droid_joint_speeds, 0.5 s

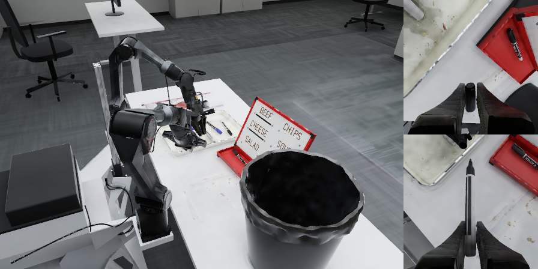R joints 48 69 -38 -2 32 5, 189 -82 142, 33 34 -88, 71 -71 0, 12. L joints -23 97 -57 -44 40 -46, 294 47 107, 11 -53 -84, 71 -55 44, 14. Camera -132 -993 840, 32 77 -55, 92 -38 -1

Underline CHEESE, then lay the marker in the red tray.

[-0.03, 0.09, -0.05, 0.03, -0.05, -0.05, 1.00, -0.01, 0.00, 0.00, 0.00, 0.00, -0.01, 1.00]
